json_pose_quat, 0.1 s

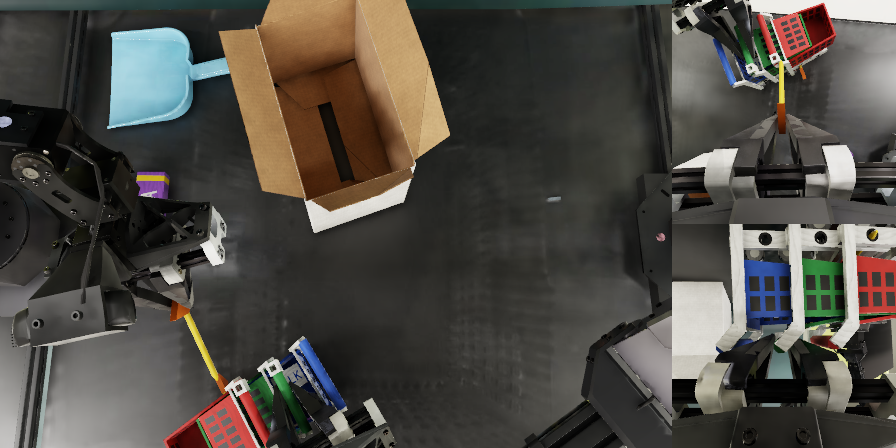R -199 76 129, 71 44 -55, -50 86 4, 11. L -100 179 235, -44 -24 -87, -20 97 -17, 6. Camera -165 8 802, 24 3 -97, 1 -100 -3
{"right": {"position": [-0.199, 0.076, 0.129], "rotation": [0.454, -0.219, 0.852, 0.140], "gripper": 0.011}, "left": {"position": [-0.100, 0.179, 0.235], "rotation": [0.235, 0.077, -0.963, 0.107], "gripper": 0.006}}

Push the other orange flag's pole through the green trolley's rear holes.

{"right": {"gripper": 0.000}, "left": {"position": [-0.083, 0.187, 0.201], "rotation": [0.321, 0.125, -0.931, 0.117], "gripper": 0.000}}
